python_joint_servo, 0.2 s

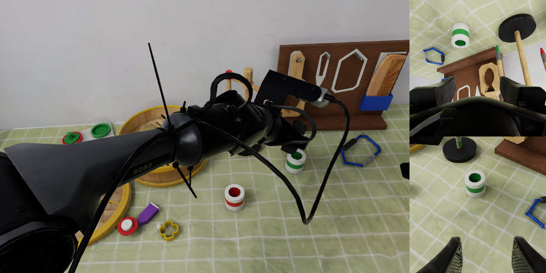R joints -30 69 -34 69 51 -100, 297 -277 185, 68 45 -58, 54 -84 -1, 34. L joints -44 118 -93 24 21 -27, 430 -97 152, 63 -43 -65, 60 80 5, 66. Camera 18 20 539, 71 4 -70, -1 -100 -7
right.servo_j([-0.519, 1.203, -0.597, 1.207, 0.895, -1.747])
right.gripper.move(0.034)
left.servo_j([-0.760, 2.062, -1.627, 0.411, 0.358, -0.465])
left.gripper.move(0.066)

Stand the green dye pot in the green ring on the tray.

right.servo_j([-0.519, 1.203, -0.595, 1.208, 0.895, -1.748])
left.servo_j([-0.774, 2.179, -1.809, 0.320, 0.460, -0.388])
